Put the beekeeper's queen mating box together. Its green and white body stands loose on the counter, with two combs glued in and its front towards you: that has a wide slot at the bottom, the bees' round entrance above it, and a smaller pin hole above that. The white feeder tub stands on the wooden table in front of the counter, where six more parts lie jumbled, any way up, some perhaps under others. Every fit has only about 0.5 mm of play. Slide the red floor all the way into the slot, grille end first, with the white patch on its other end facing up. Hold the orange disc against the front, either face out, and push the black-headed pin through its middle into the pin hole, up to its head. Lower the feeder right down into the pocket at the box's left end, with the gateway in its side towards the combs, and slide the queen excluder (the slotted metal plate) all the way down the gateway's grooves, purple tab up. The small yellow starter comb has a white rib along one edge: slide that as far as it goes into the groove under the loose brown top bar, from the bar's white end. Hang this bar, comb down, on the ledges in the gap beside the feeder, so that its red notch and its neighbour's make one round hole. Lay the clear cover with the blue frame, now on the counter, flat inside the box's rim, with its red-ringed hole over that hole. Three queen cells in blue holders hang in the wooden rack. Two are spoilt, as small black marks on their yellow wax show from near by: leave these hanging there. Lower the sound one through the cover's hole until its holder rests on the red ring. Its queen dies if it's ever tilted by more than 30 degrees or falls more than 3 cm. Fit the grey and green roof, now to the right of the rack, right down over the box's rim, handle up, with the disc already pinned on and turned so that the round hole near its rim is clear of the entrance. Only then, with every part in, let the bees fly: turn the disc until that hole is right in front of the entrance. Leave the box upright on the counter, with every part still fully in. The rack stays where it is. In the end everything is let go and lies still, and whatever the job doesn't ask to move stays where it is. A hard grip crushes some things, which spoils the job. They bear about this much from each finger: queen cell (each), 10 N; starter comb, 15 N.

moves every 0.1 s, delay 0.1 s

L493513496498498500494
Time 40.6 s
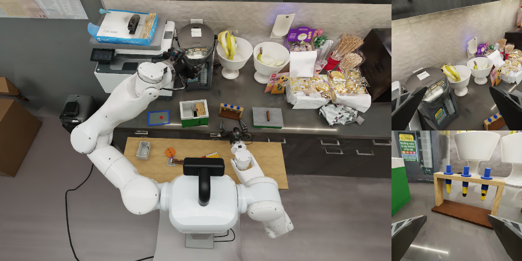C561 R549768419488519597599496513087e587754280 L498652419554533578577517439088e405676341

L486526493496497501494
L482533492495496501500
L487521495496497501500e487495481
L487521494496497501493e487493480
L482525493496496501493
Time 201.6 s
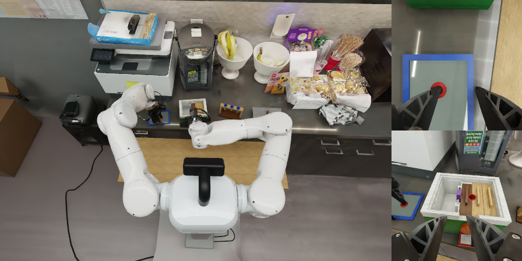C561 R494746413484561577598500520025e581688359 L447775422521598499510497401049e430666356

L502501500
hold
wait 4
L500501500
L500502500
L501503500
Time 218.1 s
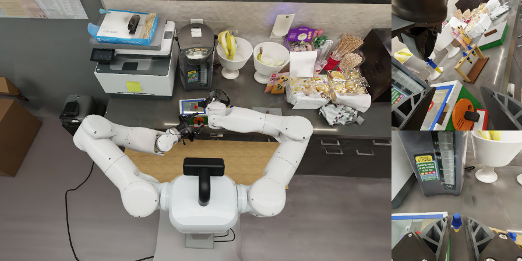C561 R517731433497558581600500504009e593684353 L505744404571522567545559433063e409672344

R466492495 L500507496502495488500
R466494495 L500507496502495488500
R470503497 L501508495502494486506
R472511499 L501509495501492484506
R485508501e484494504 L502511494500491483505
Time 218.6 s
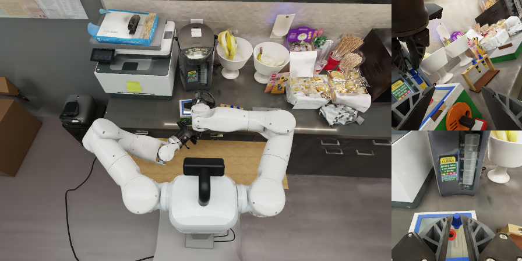C561 R501732430496557582600500505009e581683359 L505745403567503575563550441066e410685348

R497501501e494487501 L502511495500491483500
R503493504 L502512495499490483500
R500495502 L502511495498490484500e507546497
R500496501 L503511495497490484500e505547491
R500496502e498487499 L498511498497488484500
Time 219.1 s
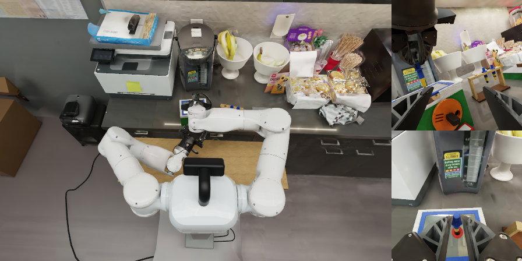C561 R499734430497558582600500504009e578681360 L506749401551486585585527454070e416705350

R500496502e498485499 L500512497496489484500
R501496501 L502511497495489484500e513540489
L502510497495488485500e511541484
L499512498493487485500
L501512498493488486500
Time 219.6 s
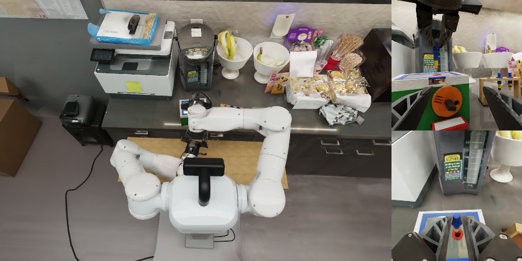C561 R499733431497557582600500504009e577678360 L505754401524482596597497475070e422726343

Re497486498 L500512498492487486500e512543468
Re496485498 L498512499492488487500e513538469
R500498501 L499512499492490489500
L499509499494492492500
L500507499494492492500e514521479
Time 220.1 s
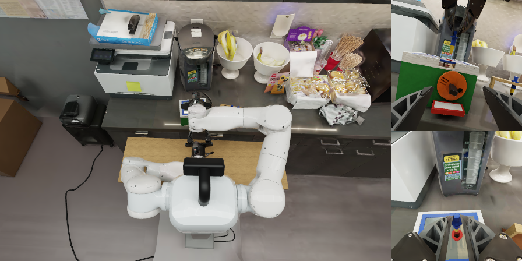C561 R500733431497557582600500504009e576675359 L505759401504491600597477494070e428741333

L499508500493491491500e516523476
Re496488498 L500509499493491491500
Re496489498 L500506499496495495500
R501498501 L500502499
hold
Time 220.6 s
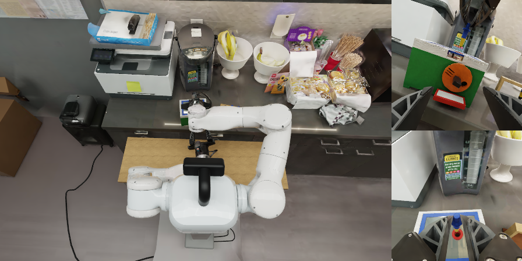C561 R499733431497557582600500504009e576673359 L505762401492500600594466507070e434749326

hold
hold
hold
hold
hold
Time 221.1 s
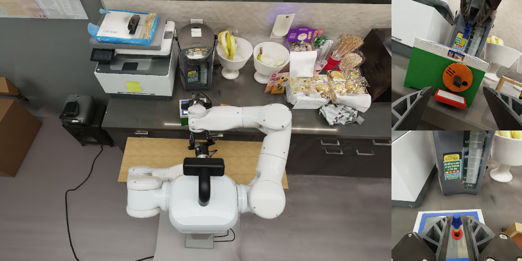C561 R499733431497557582600500504009e576673359 L505762401492500600594466508070e434749326

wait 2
R500503500
R500505499
R501507499
R501508498
R501505499
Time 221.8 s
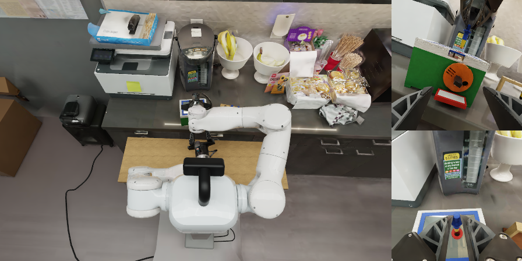C561 R500735430497557582600500504008e575673359 L505762401492500600594466508070e434749326

R500503500e498496500
R500505500e497497500
R501506501
R501508501
R501511500
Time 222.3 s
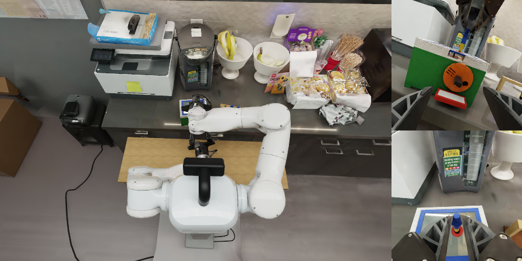C561 R499737430496557582600500504008e575673359 L505762401492500600594466508070e434749326

R501512500
R500512500
R500511500
R500511500
R501511500
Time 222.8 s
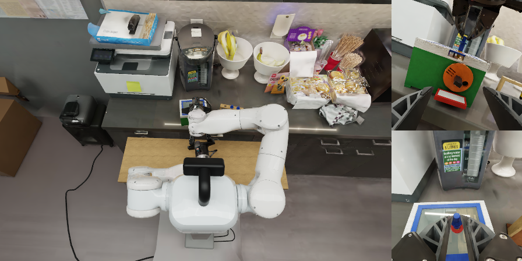C561 R499742430496557582600500504008e574675360 L505762401492500600594466508070e434749326

R501510500
R500508500e496499501
R500508501e496499501
R501506501
R501506501
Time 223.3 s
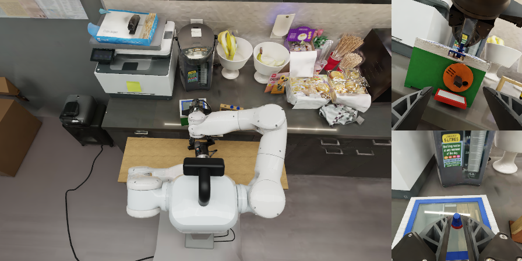C561 R499746430496557582600500504008e573676360 L505762401492500600594466508070e434749326

R500505500
R500503500
hold
hold
hold
R501501500500500500511
